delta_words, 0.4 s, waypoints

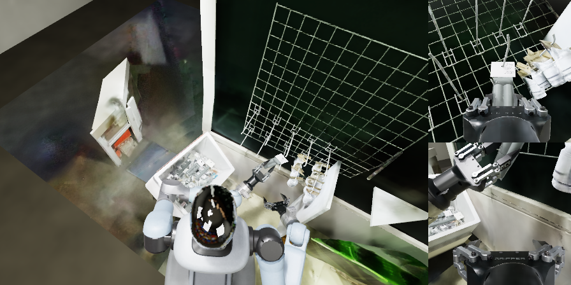R 348 1265 393, -18 58 80, 98 2 20, 104. L 334 1121 528, 72 -36 59, 69 46 -57, 42. Camera 1821, 1 86 51, 100 -1 0

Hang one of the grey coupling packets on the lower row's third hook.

L up 1 tipaway 0 open 15
